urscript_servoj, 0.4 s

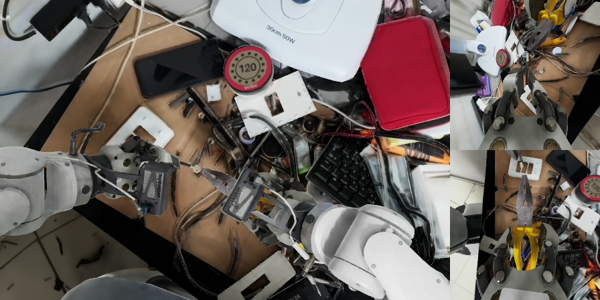R joints -32 -39 16 -116 -31 -21 46, 322 -18 123, 6 67 -74, 100 -9 0, 57. L joints 103 -41 -77 -133 88 -30 -22, 323 122 145, 53 -63 -57, -83 -25 -50, 4. Camera 224 -13 1126, 15 7 -99, 40 -92 0
servoj([-0.5520, -0.6808, 0.2832, -2.0303, -0.5340, -0.3673, 0.8037]) # right
rq_move(135) # right
servoj([1.8038, -0.7111, -1.3399, -2.3211, 1.5343, -0.5198, -0.3774]) # left
rq_move(248) # left

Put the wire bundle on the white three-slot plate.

servoj([-0.5489, -0.7310, 0.2740, -2.0270, -0.5397, -0.3302, 0.8271]) # right
rq_move(221) # right
rq_move(255) # left
